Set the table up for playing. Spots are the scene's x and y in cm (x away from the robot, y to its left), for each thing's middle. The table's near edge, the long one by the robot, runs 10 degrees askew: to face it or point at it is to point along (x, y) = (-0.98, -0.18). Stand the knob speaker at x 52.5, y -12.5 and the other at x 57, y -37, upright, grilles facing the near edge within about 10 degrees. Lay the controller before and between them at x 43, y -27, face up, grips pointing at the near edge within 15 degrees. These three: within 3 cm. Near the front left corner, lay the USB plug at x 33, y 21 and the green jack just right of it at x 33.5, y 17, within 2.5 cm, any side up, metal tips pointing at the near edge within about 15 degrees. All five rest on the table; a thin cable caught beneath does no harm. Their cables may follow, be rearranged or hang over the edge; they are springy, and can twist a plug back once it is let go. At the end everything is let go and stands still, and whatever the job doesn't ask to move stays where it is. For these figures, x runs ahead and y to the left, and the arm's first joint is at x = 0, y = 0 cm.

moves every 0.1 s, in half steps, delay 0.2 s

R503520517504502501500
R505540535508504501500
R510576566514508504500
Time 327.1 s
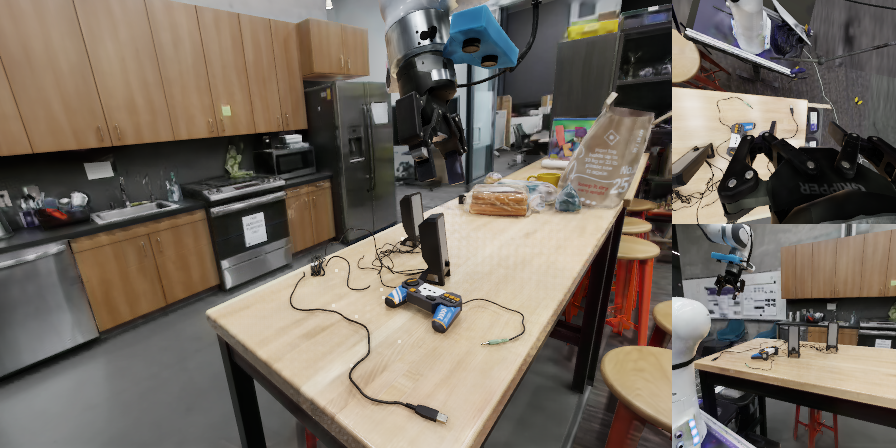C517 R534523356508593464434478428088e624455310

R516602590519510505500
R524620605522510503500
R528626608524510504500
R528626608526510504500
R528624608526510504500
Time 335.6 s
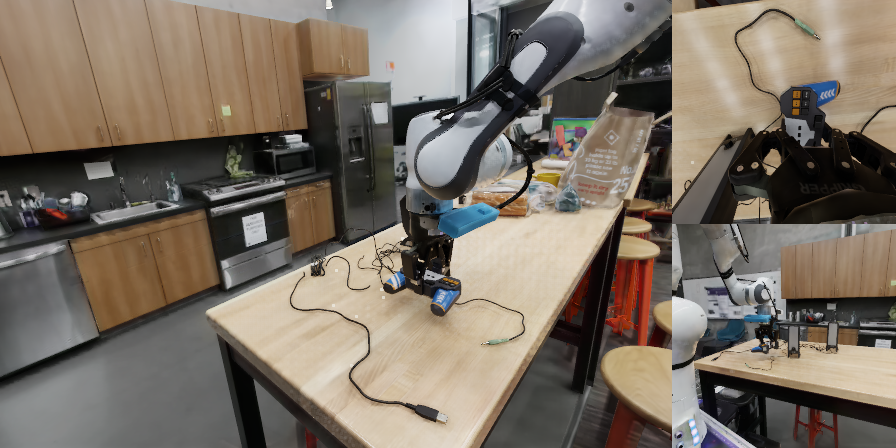C517 R541586403500600500421500439058e609457330

hold
hold
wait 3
R526502500500488498490
R552502502500474498490
R599502503500454498490
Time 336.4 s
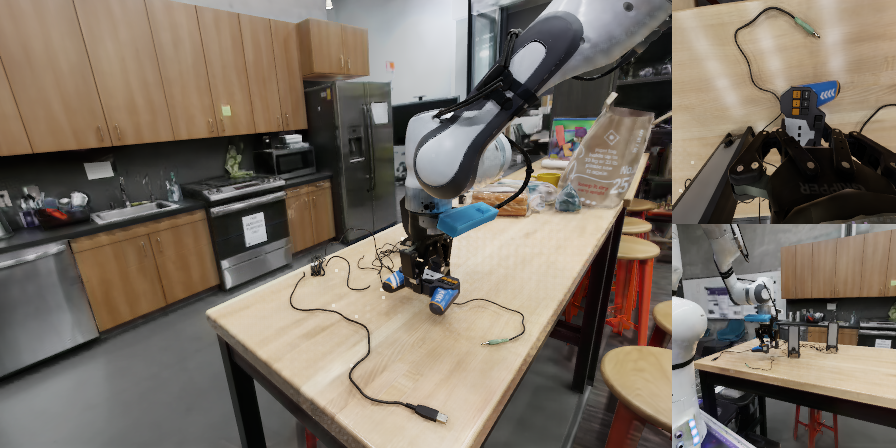C517 R541586404500600500422500438058e610457329

R639500504500438500490
R668496502502428500490
R679490498504422503490
R678488504503418505490
R672488511505414505490
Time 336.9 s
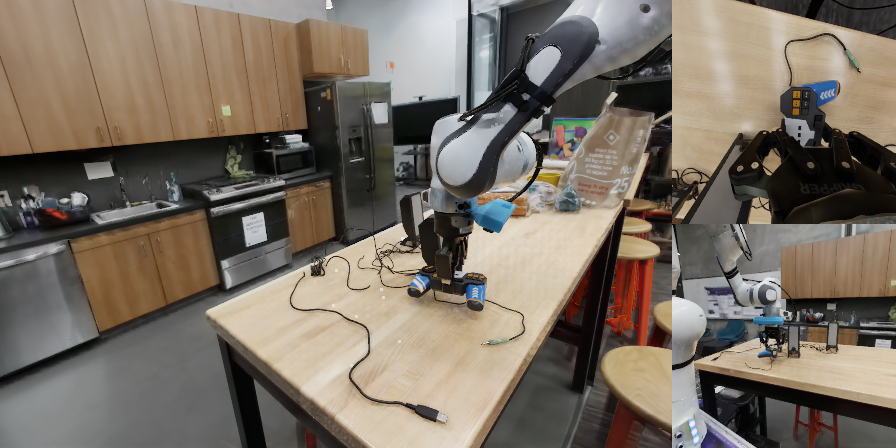C517 R562588407501600497450498414058e615456327

R663490530506412503490
R657492547508410501490
R645494571508410501490
R634496588506410501490
R623498608506410499490
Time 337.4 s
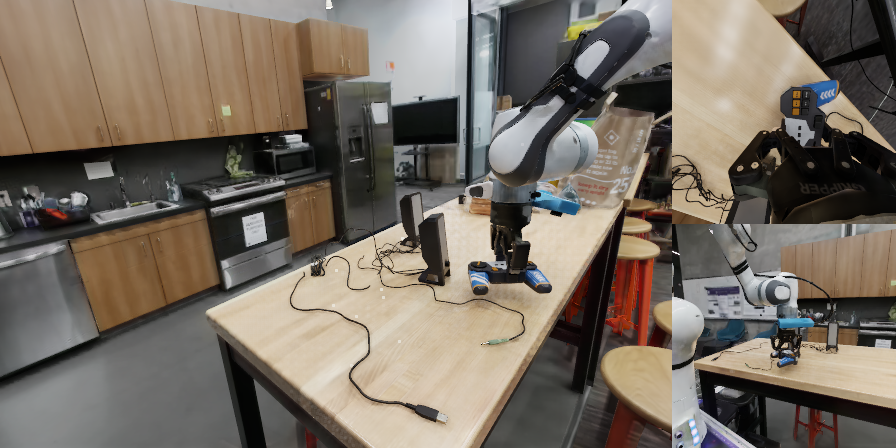C517 R592587414499600498502498400058e623455325

R614504625505412497490
R603516630503418496490
R595528628501422496490
R575540605499438496490
R558548582497452495490
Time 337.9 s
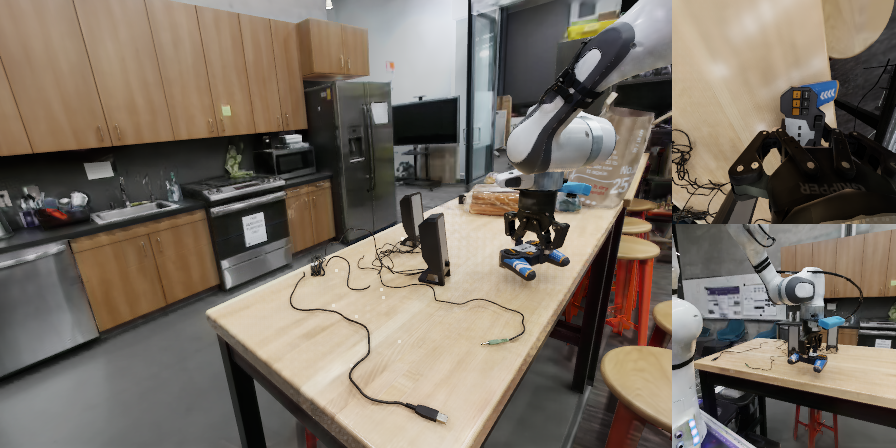C517 R613587434498600501554502416058e622457334

R535548550497470495490
R520544529498482498490
R509532518500492500490
R506522511
R505514509502498500531
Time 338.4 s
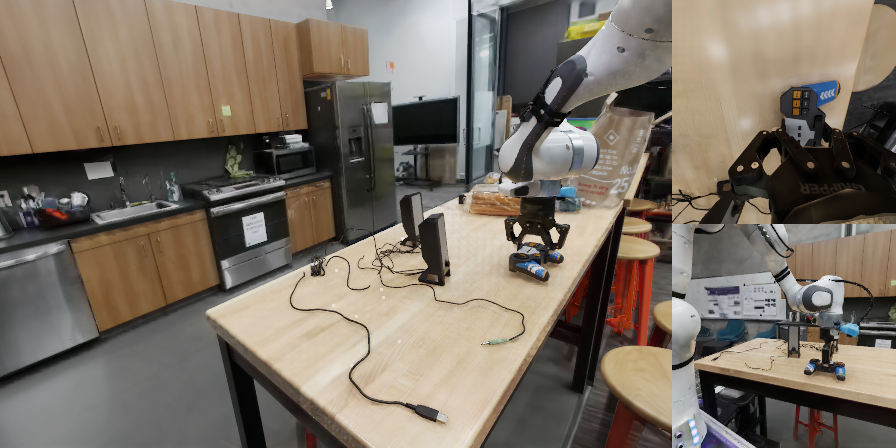C517 R619595443500600499570499429058e617462347

R505514505502500500531
R505514505502500500531
R505512505502500500523
R506508503502500500515
R504506503502500500506
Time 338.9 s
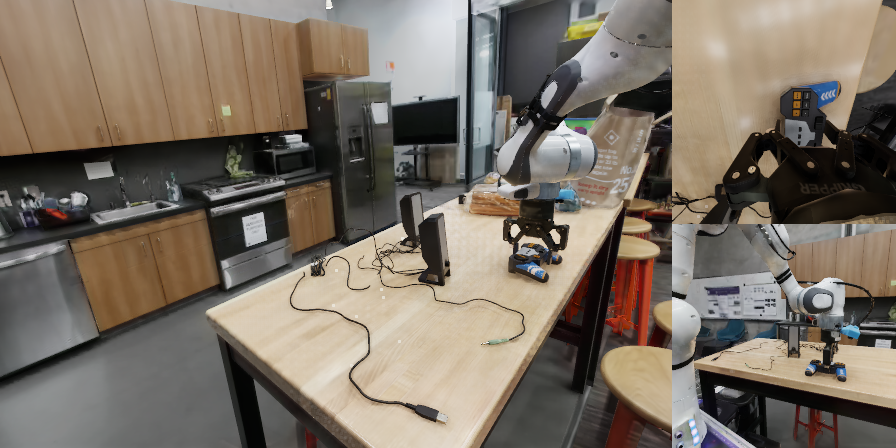C517 R619596444500600499570499429083e616462348

R504504503
R502504500
hold
hold
hold
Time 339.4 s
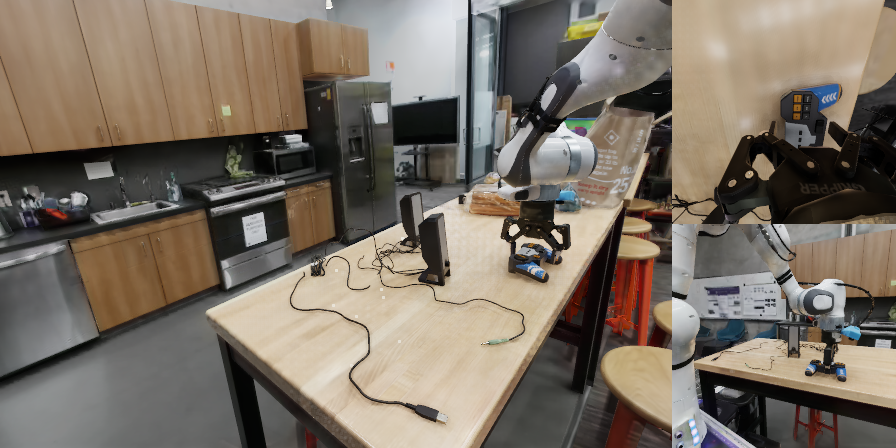C517 R620596445500600500570500429089e616463349

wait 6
R500476498
R498454500
R477422517497518504500
R457394532493536507500
R429384552490558513500
R407390566487572516500
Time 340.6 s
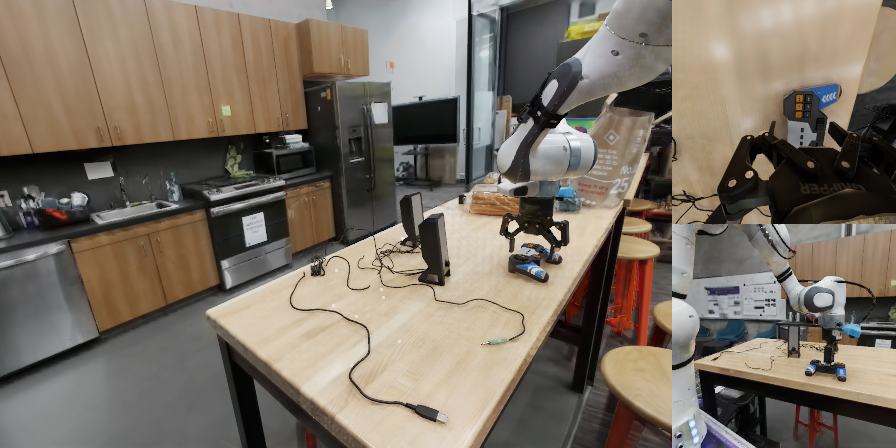C517 R618591447499600500566501425089e616462348

R393408578487582518500
R387424586485586520500
R388440592485590520500
R390450596487590520500
R389452598489590519500
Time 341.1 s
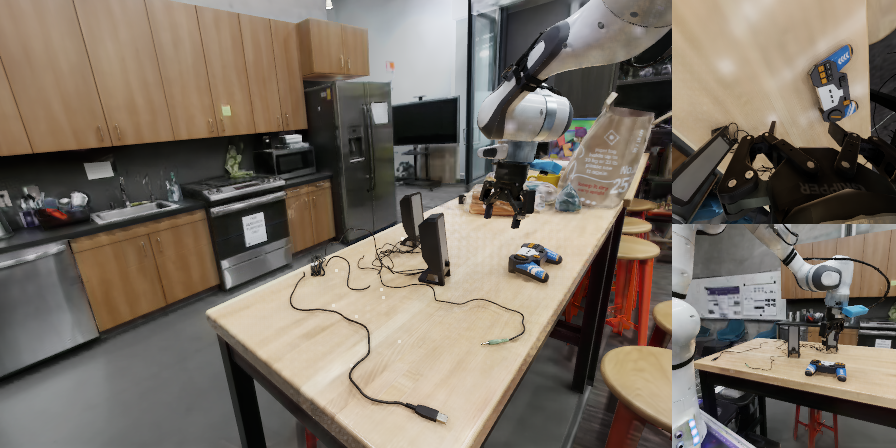C517 R599572460483598500523504403089e615463349

R387450598491590519500
R386446597495592519500
R385442599499592520500
R389444600503590519500
R389446598505590517500
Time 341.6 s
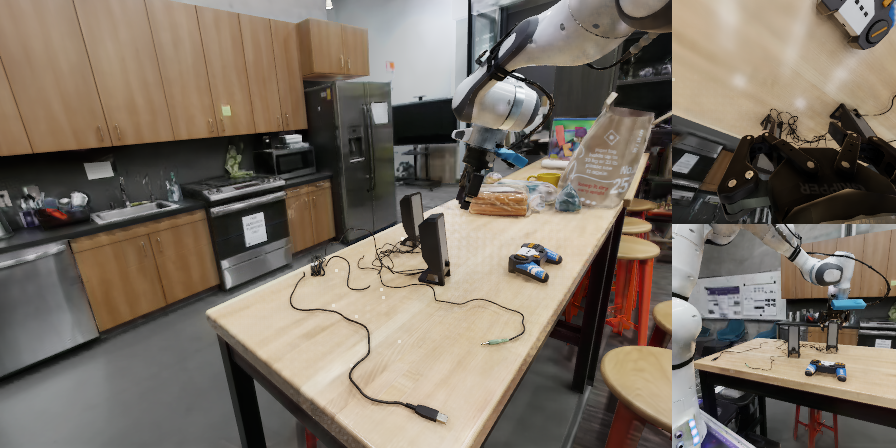C517 R579562477471595512467501406089e609467355

R403454586506578515500
R418464574506566511500
R448478550503544507500
R475490530502526502500
R493496519500514498500
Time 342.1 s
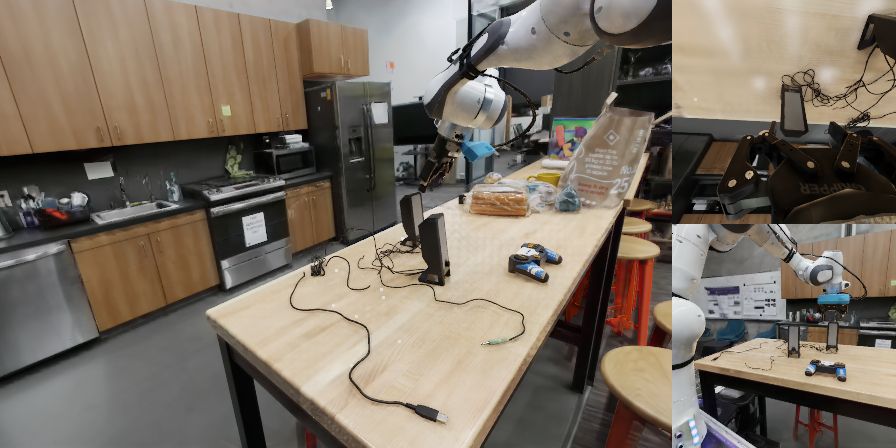C517 R562553491470590530429500429089e603470357

R500498512498508498500
R497498508498506498500
R493498507498506498500
R491500503
R494502501
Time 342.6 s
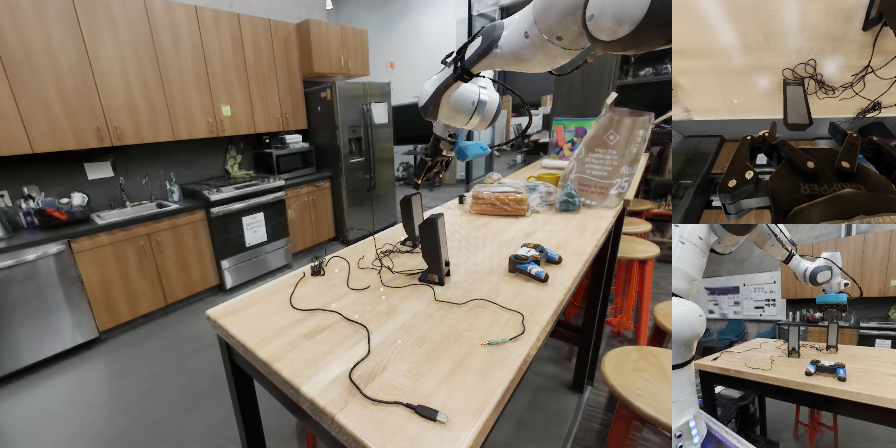C517 R562552493471590532426499433089e602471358

hold
R504502499
R507500497
R505498497
R503498496
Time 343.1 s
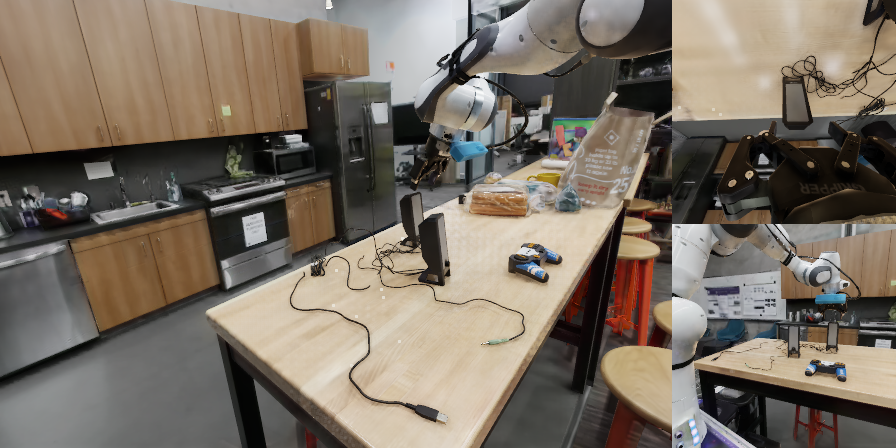C517 R561553494472590532425500434089e600472358

R501498496
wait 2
R495518503
R490538511
R481564519
R473584530
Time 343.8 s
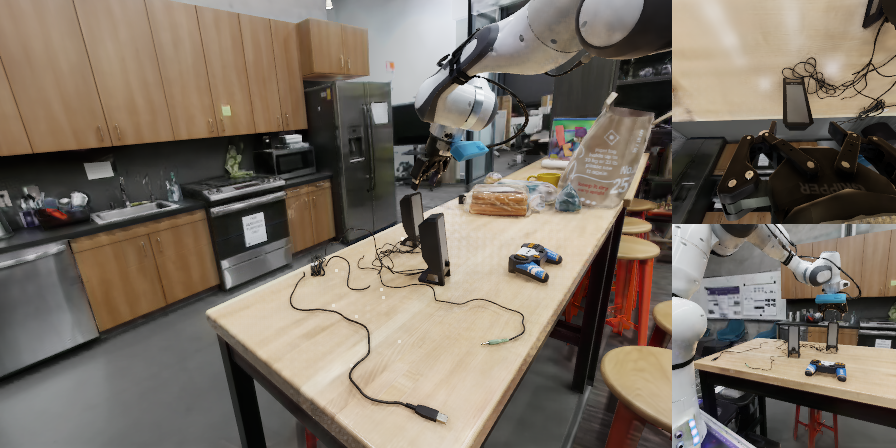C517 R561554494472591531425500434089e600473359

R470582536
R473572540
R480552537505500505500
R483534532505500505500
R486518526505500505500
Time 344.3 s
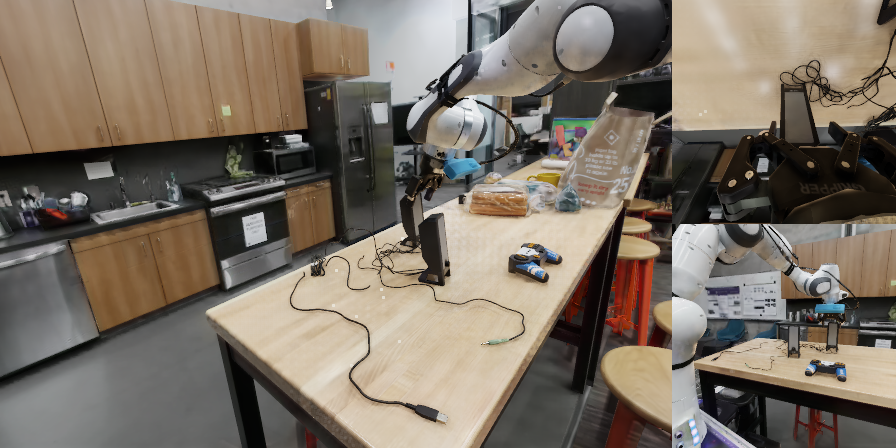C517 R558568496475592529425500434089e597477364

R486512522505500507500
R489506519507500507460
R491504517505500507460
R494502515505500507460
R494502515505500507460
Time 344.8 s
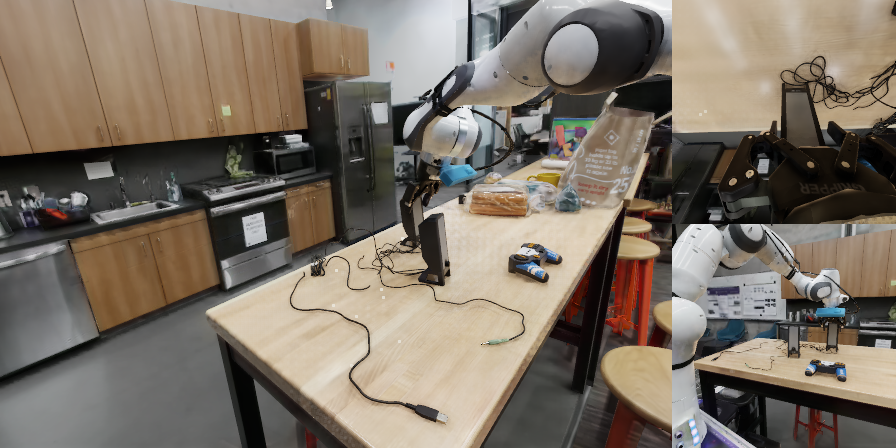C517 R557570498475592530425501434077e595480366

R492502513505500507460
R492502511505498507460
R492492511505498505460
R495482507504498503460
R497460506
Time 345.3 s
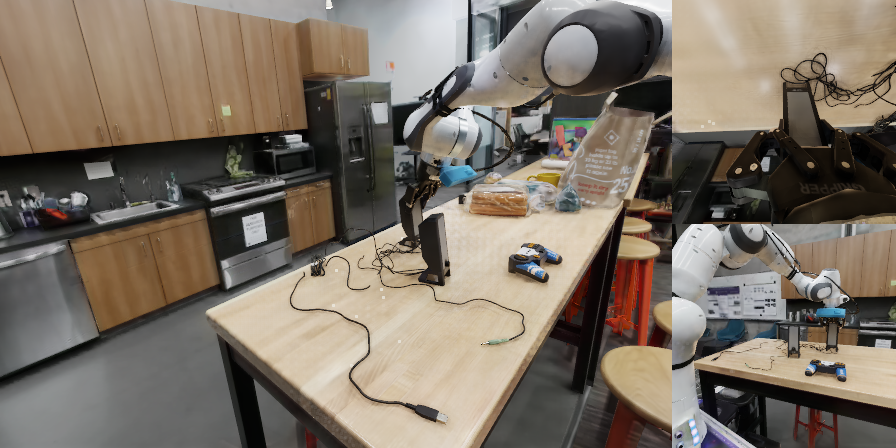C517 R556570499473591531424499435064e596480367

R497436504
R500424502
R503420494
R508438489
R512458486
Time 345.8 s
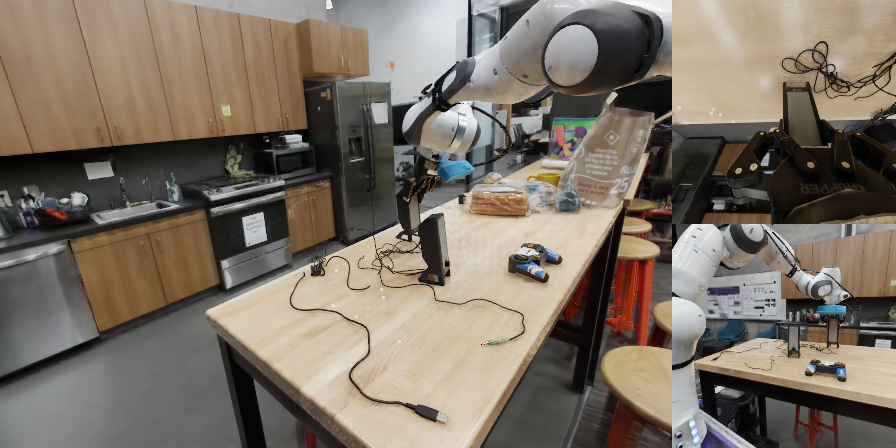C517 R554563501471590533425500434064e596480367

R513474484
R513484482494502497490
R513486484495502495490
R513484484
R510484485
